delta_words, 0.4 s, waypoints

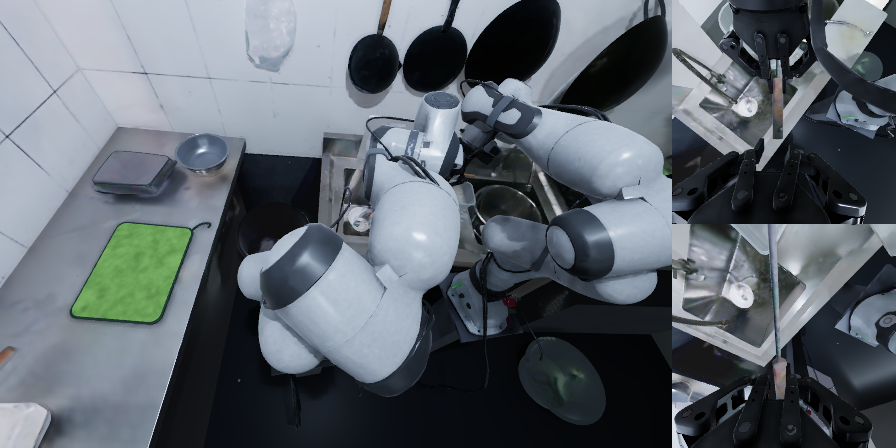R 385 683 619, -35 91 -24, 56 0 -83, 22. L 295 650 555, 17 98 12, 56 0 -83, 44. Camera 1274, 7 83 55, 100 -8 0

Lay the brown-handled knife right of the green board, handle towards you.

R tipaway 0 close 22 L right 23 down 35 away 17 tipaway 0 close 1
